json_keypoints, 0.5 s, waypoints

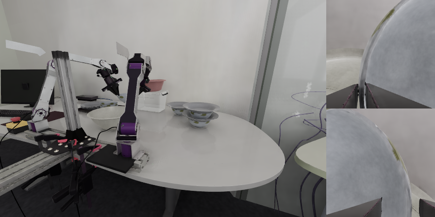R 405 -70 198, 0 48 -88, 0 -88 -48, 29. L 385 68 190, 11 -47 -88, 23 -85 48, 5. Camera -372 -583 348, 90 36 -27, 37 -93 0
{"right": {"points": [404.9, -127.0, 303.7, 405.0, -48.1, 210.0, 404.8, -91.2, 186.6]}, "left": {"points": [372.1, 123.9, 295.1, 387.7, 57.3, 195.8, 382.1, 78.5, 183.8]}}

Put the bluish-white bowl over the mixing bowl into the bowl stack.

{"right": {"points": [405.6, -132.2, 313.0, 404.7, -53.8, 218.8, 404.2, -97.9, 195.4]}, "left": {"points": [370.5, 125.3, 296.6, 386.8, 59.5, 197.1, 382.4, 76.4, 187.3]}}
